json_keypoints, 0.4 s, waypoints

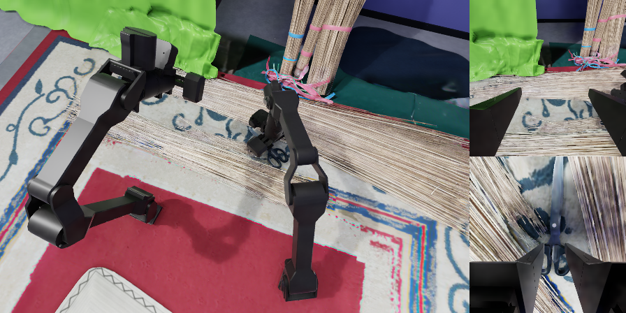R 384 -25 48, -4 -2 -100, 91 -40 -3, 27. L 353 253 303, 78 0 -62, 2 -100 2, 86. Camera 28 -47 795, 32 14 -93, 41 -91 0
{"right": {"points": [389.2, -22.7, 167.9, 362.7, -15.1, 48.8, 406.0, -34.2, 47.3]}, "left": {"points": [259.5, 252.7, 377.6, 354.3, 199.9, 303.9, 352.5, 305.9, 301.9]}}

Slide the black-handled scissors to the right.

{"right": {"points": [393.7, -18.1, 129.7, 367.4, -10.8, 10.4, 410.8, -29.0, 9.1]}, "left": {"points": [259.4, 252.5, 377.6, 354.4, 199.9, 303.8, 352.4, 305.9, 302.0]}}
